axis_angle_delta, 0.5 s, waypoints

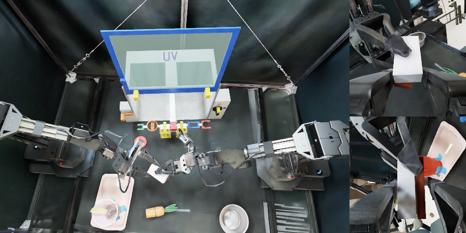R -79 53 214, -19 94 -30, 22 -26 -94, 37. L -73 72 209, -35 -88 -32, -82 45 -35, 34. Camera -192 -4 1000, 39 2 -92, 6 -100 1

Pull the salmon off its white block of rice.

right position: -0.6 -0.1 -0.1; rotation: -0.22 0.13 0.97 1.1; gripper: 5.3
left position: -0.1 0.0 0.4; rotation: -0.78 -0.58 0.24 0.4; gripper: 0.1
